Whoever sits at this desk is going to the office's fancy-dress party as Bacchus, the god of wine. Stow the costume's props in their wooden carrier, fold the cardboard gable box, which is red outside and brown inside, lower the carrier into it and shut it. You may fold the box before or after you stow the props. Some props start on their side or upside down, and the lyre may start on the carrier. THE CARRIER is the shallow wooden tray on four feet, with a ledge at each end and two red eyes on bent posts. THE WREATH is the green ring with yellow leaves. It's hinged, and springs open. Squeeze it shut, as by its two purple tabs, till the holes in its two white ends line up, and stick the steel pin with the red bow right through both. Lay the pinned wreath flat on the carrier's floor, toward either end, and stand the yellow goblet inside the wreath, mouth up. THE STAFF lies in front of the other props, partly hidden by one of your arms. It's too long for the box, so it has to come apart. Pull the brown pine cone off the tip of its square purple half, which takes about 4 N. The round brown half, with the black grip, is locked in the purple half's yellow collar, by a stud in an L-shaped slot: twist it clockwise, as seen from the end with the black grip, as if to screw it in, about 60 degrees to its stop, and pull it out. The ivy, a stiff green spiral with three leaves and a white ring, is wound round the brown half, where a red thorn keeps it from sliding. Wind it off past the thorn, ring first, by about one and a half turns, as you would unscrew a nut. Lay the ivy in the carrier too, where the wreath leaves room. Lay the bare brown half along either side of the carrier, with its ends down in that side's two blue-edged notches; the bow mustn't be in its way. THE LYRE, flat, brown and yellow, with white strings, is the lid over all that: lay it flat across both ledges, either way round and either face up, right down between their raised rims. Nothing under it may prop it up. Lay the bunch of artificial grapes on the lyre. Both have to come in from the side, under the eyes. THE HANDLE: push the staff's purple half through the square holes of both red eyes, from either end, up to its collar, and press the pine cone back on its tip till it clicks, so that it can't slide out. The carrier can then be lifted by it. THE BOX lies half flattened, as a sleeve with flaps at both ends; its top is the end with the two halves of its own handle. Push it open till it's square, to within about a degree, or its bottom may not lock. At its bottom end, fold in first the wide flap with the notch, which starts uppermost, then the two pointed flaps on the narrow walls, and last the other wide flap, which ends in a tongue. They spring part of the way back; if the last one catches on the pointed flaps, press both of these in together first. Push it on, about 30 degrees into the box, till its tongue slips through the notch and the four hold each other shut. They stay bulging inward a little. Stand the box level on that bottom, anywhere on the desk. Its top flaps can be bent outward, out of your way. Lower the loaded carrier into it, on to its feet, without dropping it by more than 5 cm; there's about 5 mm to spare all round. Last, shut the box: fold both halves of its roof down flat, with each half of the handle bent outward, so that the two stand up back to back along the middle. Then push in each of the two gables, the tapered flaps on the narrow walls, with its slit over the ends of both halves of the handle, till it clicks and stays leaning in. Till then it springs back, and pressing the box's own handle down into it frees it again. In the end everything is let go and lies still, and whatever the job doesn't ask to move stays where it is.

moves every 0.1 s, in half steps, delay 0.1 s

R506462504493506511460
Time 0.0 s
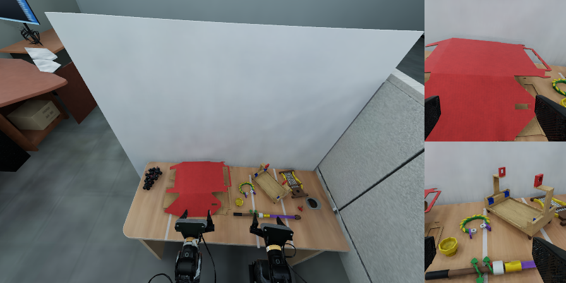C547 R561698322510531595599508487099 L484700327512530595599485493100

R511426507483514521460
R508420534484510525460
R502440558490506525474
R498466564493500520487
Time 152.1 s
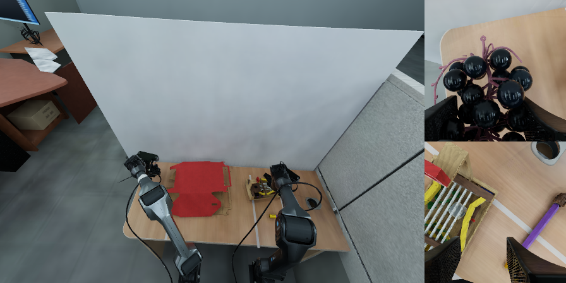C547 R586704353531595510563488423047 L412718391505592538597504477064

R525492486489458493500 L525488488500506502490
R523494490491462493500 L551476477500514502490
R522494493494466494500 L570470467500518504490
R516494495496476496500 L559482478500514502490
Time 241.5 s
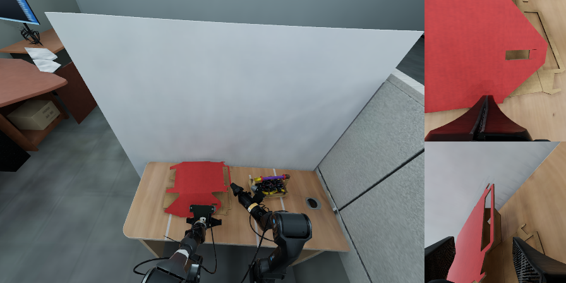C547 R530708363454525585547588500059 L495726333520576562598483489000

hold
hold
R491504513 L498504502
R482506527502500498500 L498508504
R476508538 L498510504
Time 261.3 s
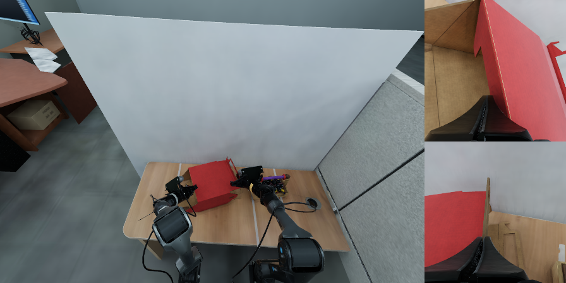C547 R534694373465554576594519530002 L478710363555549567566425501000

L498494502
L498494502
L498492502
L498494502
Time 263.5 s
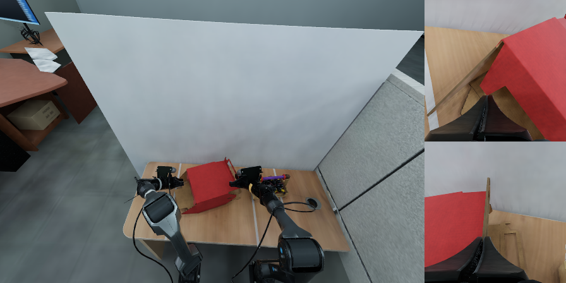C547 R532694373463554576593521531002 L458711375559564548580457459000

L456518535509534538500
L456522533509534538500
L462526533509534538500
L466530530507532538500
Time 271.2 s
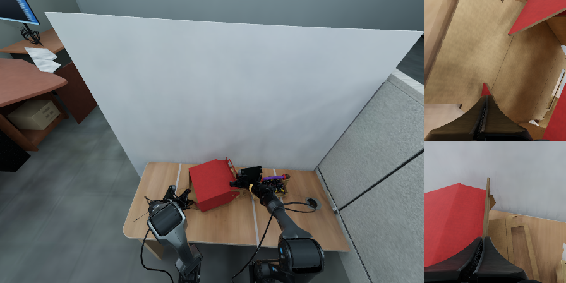C547 R533694373464554576593520530002 L475724351559568544538429559000

L526506502472464470500
L522508495478476477500
L522508493481480479500
L523508490481480479500
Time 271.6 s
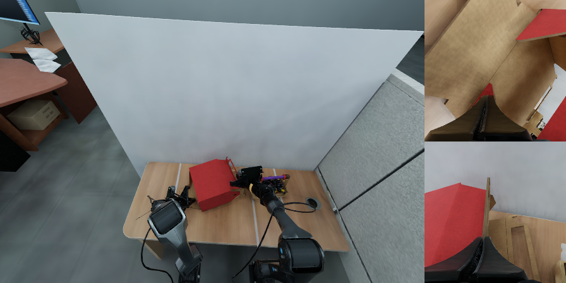C547 R533694373464554576593520530002 L478724353560565547519432571000

L525508490481480479500
L525508490478480477500
L525508490478480477500
L525508488478480477500
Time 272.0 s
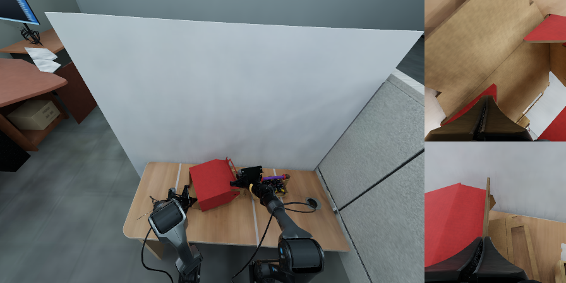C547 R533694373464554576593520530002 L480724354560563549503437577000

L521508487485486483500
L515508485489494489500
L513508485492498495500
L511508485494502496500
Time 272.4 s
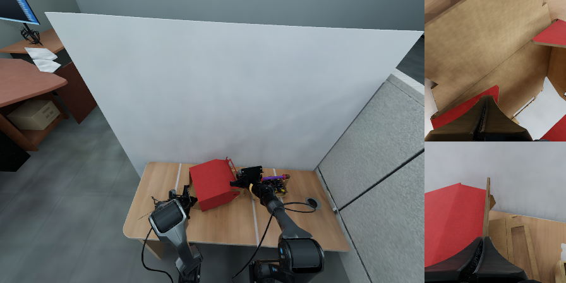C547 R533694373464554576593520530002 L481724354560562551494440580000

L511508485494502496500
L511508483496502496500
L509506485
L507504489
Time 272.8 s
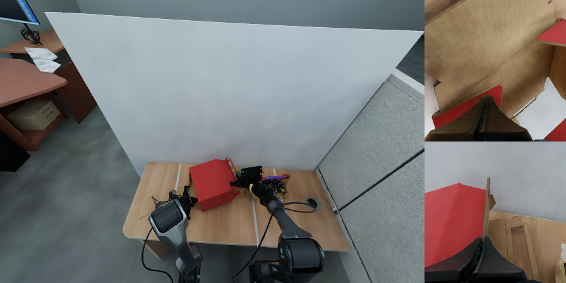C547 R533694373464554576593520530002 L482725353561562550493442581000

L502502496
L502500496
hold
hold
hold
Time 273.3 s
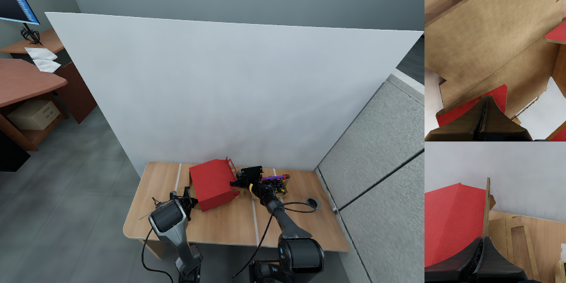C547 R533694373464554576593519530002 L483726352561562549493443582000

hold
hold
L506500500
L512500501
L512500501
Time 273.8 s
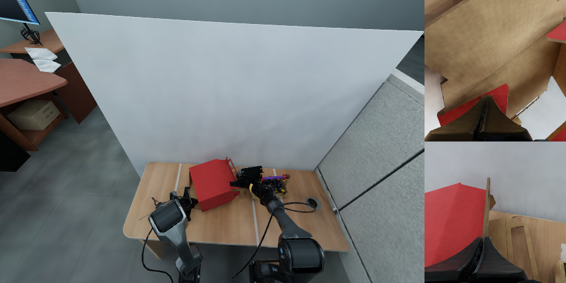C547 R533694373464554576593519530002 L483726352562562548493443582000

L514498505
L514500505
L512500505
L506500506
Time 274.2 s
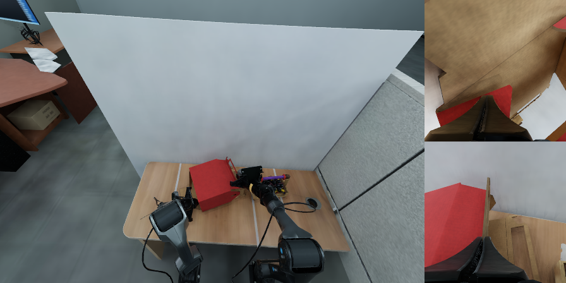C547 R533694373464554576593519530002 L486726351563561548493443582000

L500500506
L498500504
L498498504
L498498504
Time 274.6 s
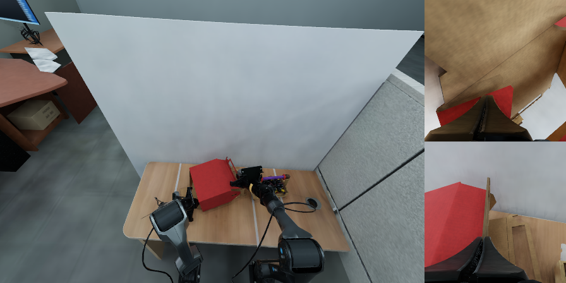C547 R533694373464554576593519530002 L486726352563561548493443582000

L498500504
L498500504
L498498504
hold
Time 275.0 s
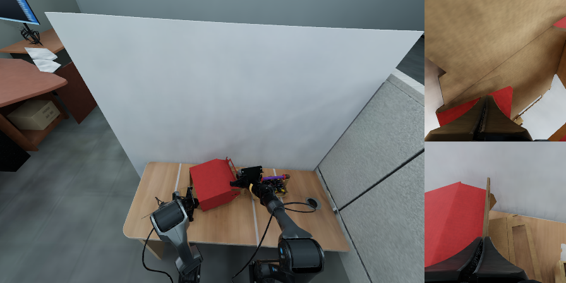C547 R533694373464554576593519530002 L486726352562562548493443582000

hold
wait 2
L469496492
L443494484
L419490481500498500500
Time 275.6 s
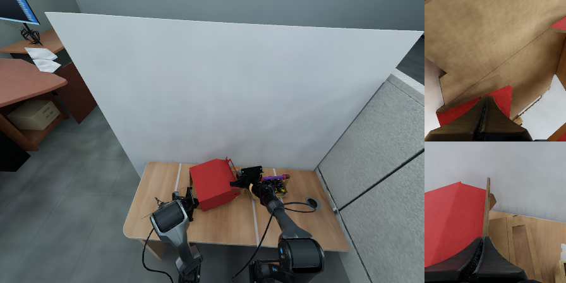C547 R533694373464554576593520530002 L483725351562562549493442581000

L411490484
L437496490498498498500
L438496502496492496500
L431494517494486496500
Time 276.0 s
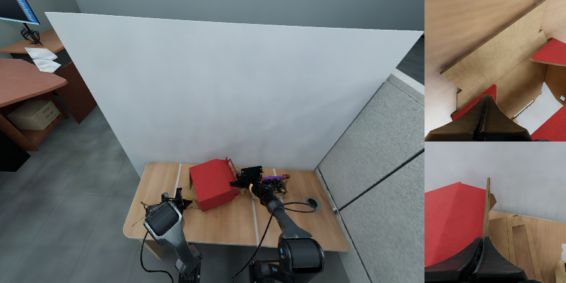C547 R533694373464554576593520530002 L472724350560562551491442581000

L439494518496488496500
L437500518496486498500
L443504516496486496500
L443506518496486496500
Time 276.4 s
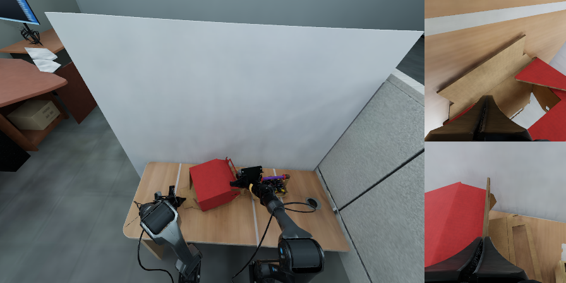C547 R533694373464554576593520530002 L462723353557562555484443581000

L457504513496490498500
L462506509496492498500
L466506508496492498500
L466508506498492498500
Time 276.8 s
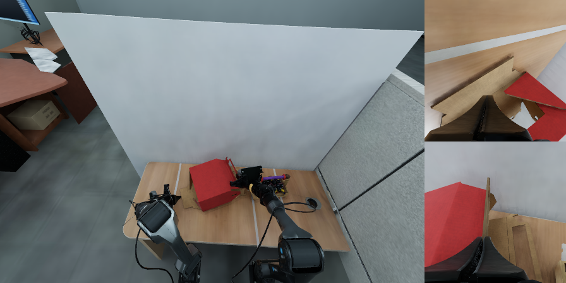C547 R533694373464554576593520530002 L457723356554562557479444580000

L470508506498494498500
L470508506498494498500
L472506506498494498500
L472506506498494498500
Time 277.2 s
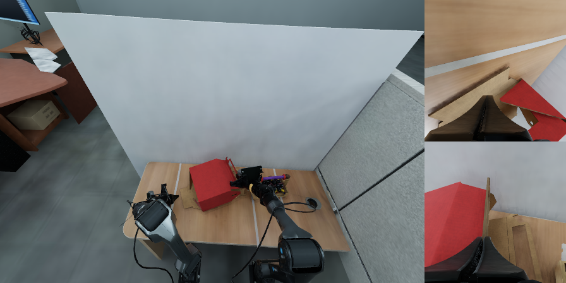C547 R533694373464554576593520530002 L453723357553562558477445580000

L472506506498494498500
L478506503
L484504501
L488504501
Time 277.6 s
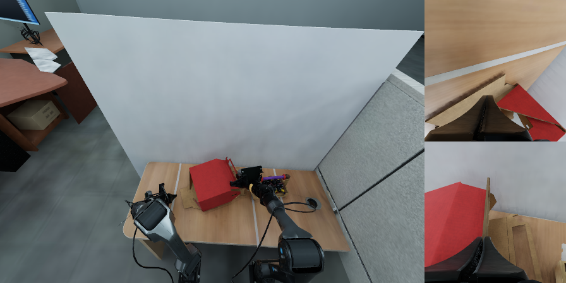C547 R533694373464554576593520530002 L451724358552562559475445580000

L490504499
L490504499
L490504499
L492504499
L496502498
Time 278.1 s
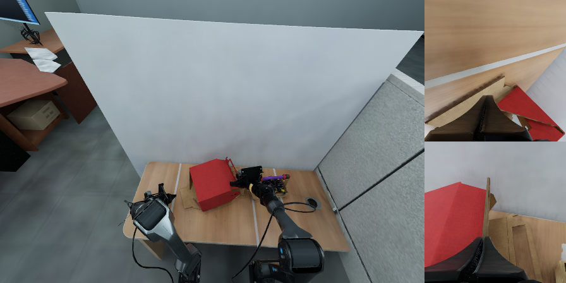C547 R533694373464554576593520530002 L450724358552562559474446580000

hold
hold
hold
R500498496498502506498 L488498503
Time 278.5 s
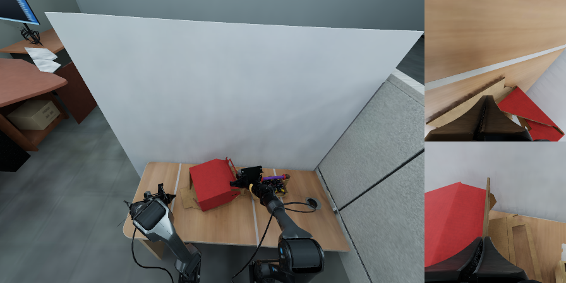C547 R533694373464554576593520530002 L450724358552562559474446580000

R497494492497504514498 L476496504
R495492488495506520498 L466494504
R493488484496508524498 L464494504
R493486484496508526498 L466494504
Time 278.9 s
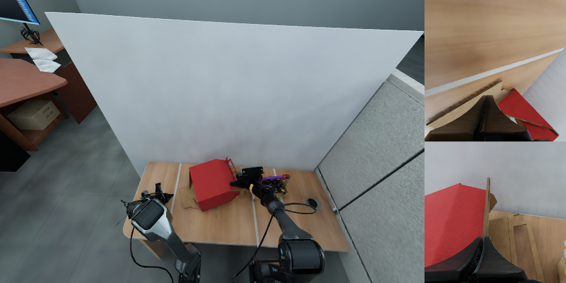C547 R533693372463553576593526527002 L445723359552562559474446580000

R493486484494508526498 L466494504
R493486486494506526498 L478496501
R493486484494506526498 L490498501
R493486484496506526498
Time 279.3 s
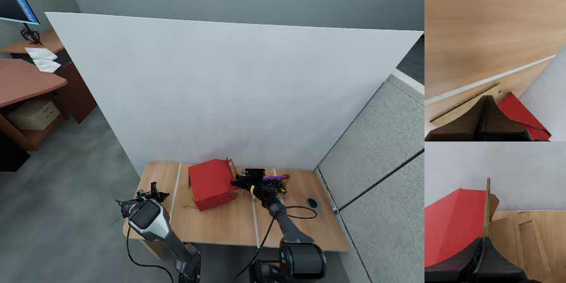C547 R532691370459550576589539522002 L441723359552562559474446580000

R493486484496508526498
R493486484496508526498
R493484484496506526498
R493484484496506526498
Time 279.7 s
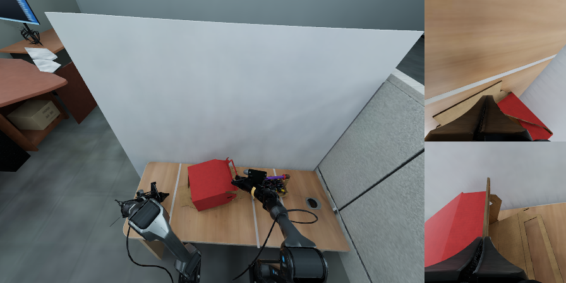C547 R531690368457547577585551516002 L441723359552562559474446580000

R493484484496506526498
R493484484496506526498
R493484486496506526498
R493486490497504518498
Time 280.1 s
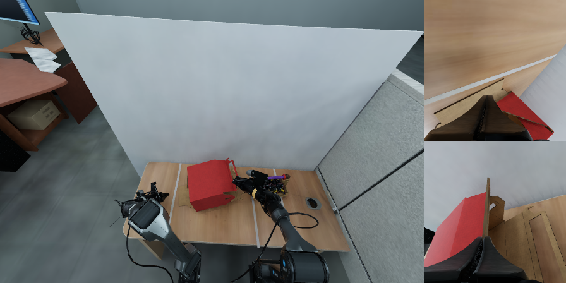C547 R531688366454544578578561512002 L441723359552562559474446580000

R495490492499502512498
R496494496500500506498
R496496496
R498498496
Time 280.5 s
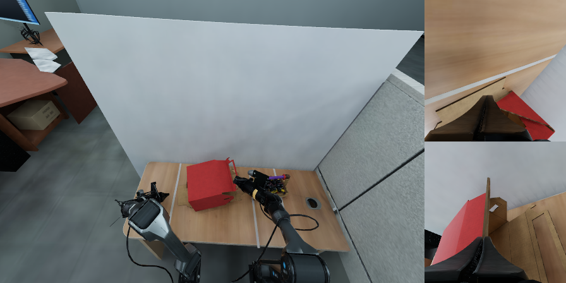C547 R531687365454542578576564510002 L441723359552562559474446580000

R498498496
R498498496
R498498498
hold
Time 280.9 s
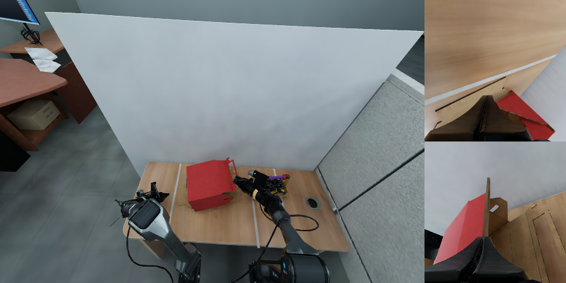C547 R530687365453542578575565510002 L441723359552562559474446580000

hold
hold
hold
R496496500498500506498
R494492498497500512498
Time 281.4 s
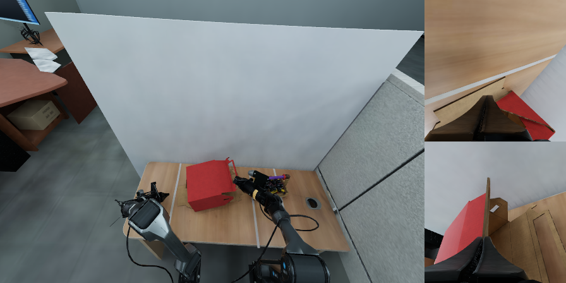C547 R530687365453542578575565511002 L441723359552562559474446580000

R492490499495500518498
R490488499495502522498
R490488499495502522498
R490488501495502522498
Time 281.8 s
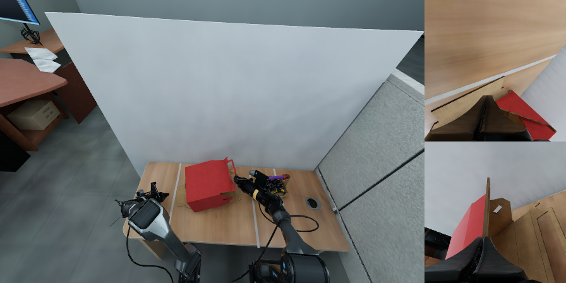C547 R529685364449538577568572510002 L441723359552562559474446580000

R492488501493500522498
R492490501493500522498
R502500502495500516498
R512512505497500508498
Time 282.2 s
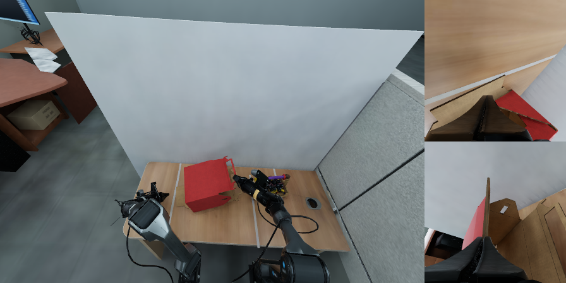C547 R528683364445533577560579509002 L441723359552562559474446580000

R520522507496502500498
R522524507
R517520507
R514520505500500494498
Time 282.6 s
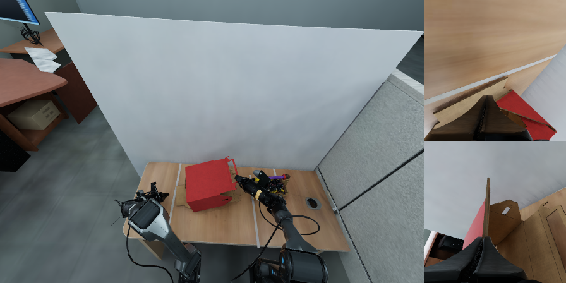C547 R531684364446533577560580508002 L441723359552562559474446580000

R514520505499498490498
R516520505499500488498
R512518505497500492498
R512516505499500486498
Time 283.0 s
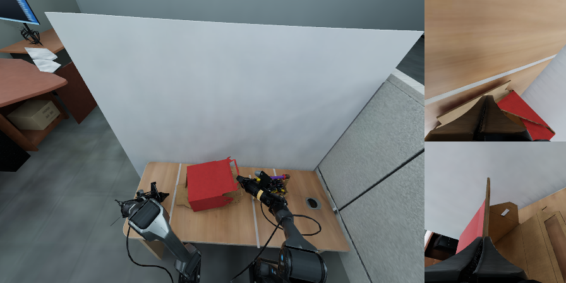C547 R533686365447534577563577509002 L441723359552562559474446580000

R514518505499500482498
R514518505500500476498
R513512507502500474498
R511506507502502472498
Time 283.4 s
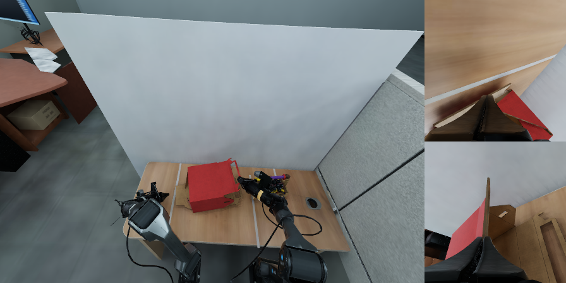C547 R534688365450539577570571509002 L441723359552562559474446580000

R507500508504502472498
R506498506504502474498
R506498506504502474498
R506498506503502482498
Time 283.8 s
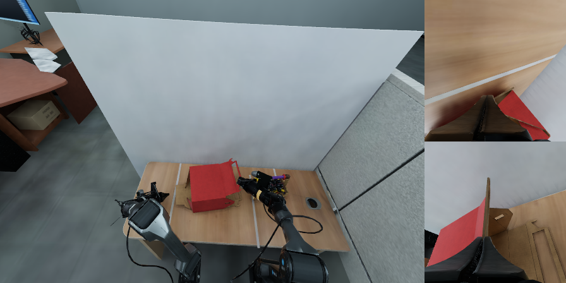C547 R535688365455544578578561511002 L441723359552562559474446580000

R507498508501502488498
R507498508500502494498
R507498508
R506500506
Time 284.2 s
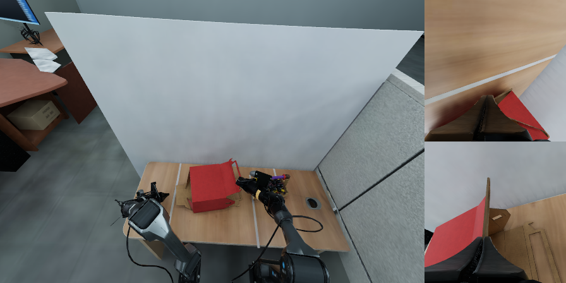C547 R535688365456545578581558512002 L441723359552562559474446580000

R504500506
R504500506
R502500504
R502500504
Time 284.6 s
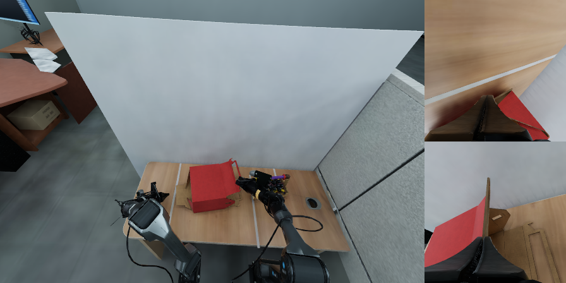C547 R535688365457546578581557512002 L441723359552562559474446580000

hold
hold
hold
hold
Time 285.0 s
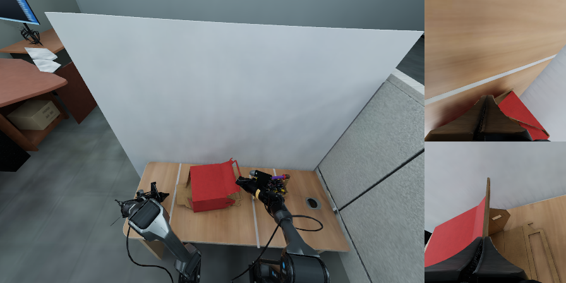C547 R535688365457546578581557511002 L441723359552562559474446580000

hold
L514512505498496498500
L531526512498492496500
L541536515496490494500
L549542519496490494500
L551532515496492496500
L553522510498494498500
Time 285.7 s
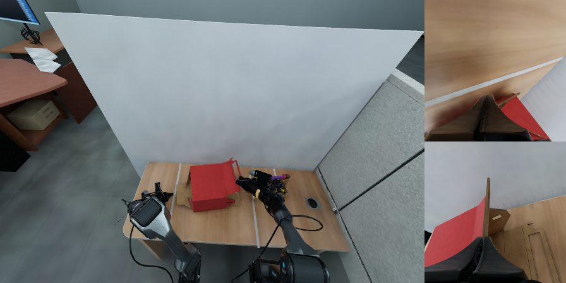C547 R535688365457546578581557511002 L448728362550562560468448580000

L553504506502500500500
L551488507506504502500
L545474507510508503500
L546466503512512501500
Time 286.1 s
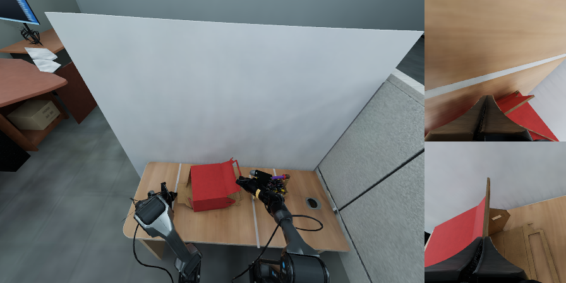C547 R536688366458546578582556511002 L454727363550561561468447579000

L550464503512512501500
L554462502514514499500
L560464502514514497500
L564466502514516497500
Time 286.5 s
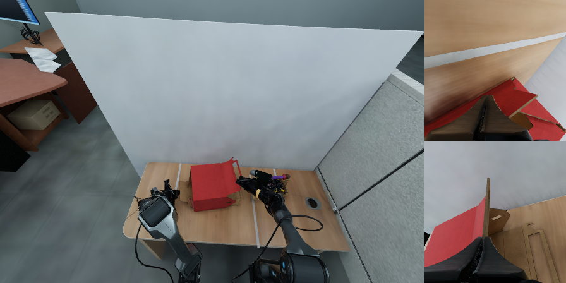C547 R536688366458546579582556511002 L459722365551558563473441576000

L554476498510514495500
L540488495506510496500
L528496494504506496500
L520496495
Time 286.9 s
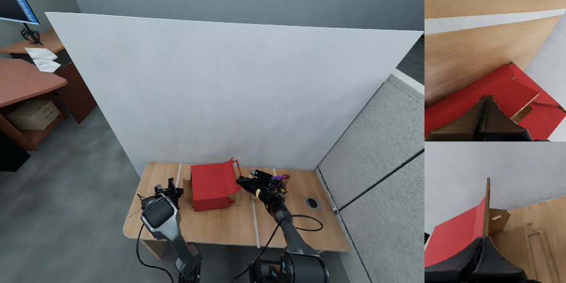C547 R536688366458546579582556511002 L463720365554556563476438575000

L520496495
L518496495
L516496495
L510496497
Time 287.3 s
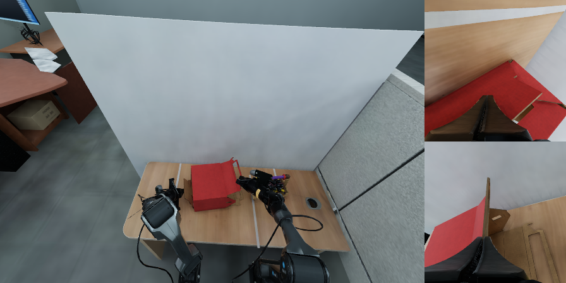C547 R536688366458546579582556511002 L465720365555555563476438575000

L506498498
hold
hold
hold
